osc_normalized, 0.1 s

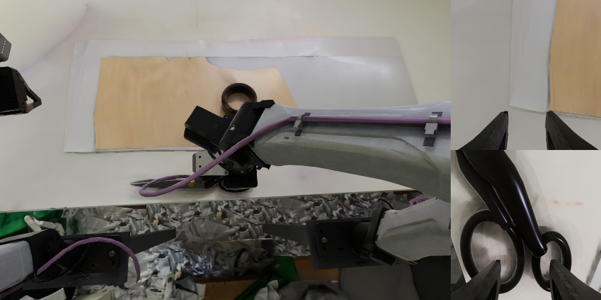R 161 -48 25, -1 -1 -100, 100 0 -1, 38. L 285 352 167, 34 4 -94, 11 -99 0, 27. Camera 54 -1 555, 29 -4 -96, -6 -100 2

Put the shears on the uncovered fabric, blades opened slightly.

[-0.002, 0.000, -0.018, 0.000, 0.000, 0.000, 0.20, 0.000, 0.000, 0.000, 0.000, 0.000, 0.000, 0.37]
